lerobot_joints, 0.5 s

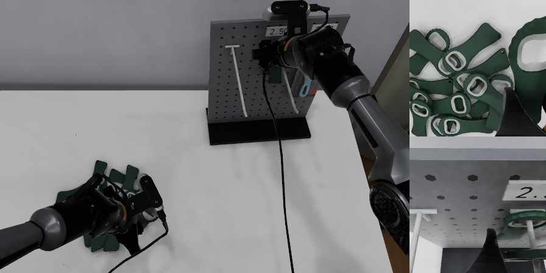R joints 20 118 -115 -15 46 21, 559 -148 319, 71 7 -70, 9 -100 -1, 58. L joints -31 89 -37 11 28 22, 245 175 119, 23 -7 -97, -86 -47 -17, 30. Camera 7 23 844, 53 -1 -84, -1 -100 1
{"right_j1.pos": 19.9, "right_j2.pos": 117.9, "right_j3.pos": -114.9, "right_j4.pos": -14.8, "right_j5.pos": 45.7, "right_j6.pos": 20.8, "right_grip.pos": 58, "left_j1.pos": -31.4, "left_j2.pos": 88.6, "left_j3.pos": -36.8, "left_j4.pos": 11.1, "left_j5.pos": 27.7, "left_j6.pos": 22.0, "left_grip.pos": 30}

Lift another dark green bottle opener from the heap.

{"right_j1.pos": 24.3, "right_j2.pos": 97.2, "right_j3.pos": -89.4, "right_j4.pos": -20.2, "right_j5.pos": 44.0, "right_j6.pos": 29.2, "right_grip.pos": 68, "left_j1.pos": -48.8, "left_j2.pos": 82.9, "left_j3.pos": -40.4, "left_j4.pos": 21.2, "left_j5.pos": 27.1, "left_j6.pos": 3.9, "left_grip.pos": 17}
